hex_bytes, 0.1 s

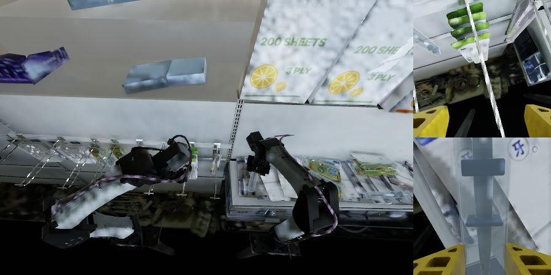R 243 741 373, 8 99 9, 93 -4 -36, 29. L -106 576 304, 17 83 53, 95 1 -31, 59. Camera 882, 0 79 62, 100 -1 0

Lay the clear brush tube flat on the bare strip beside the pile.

7EE7A881C80980A784FFF8008008008008008005E6
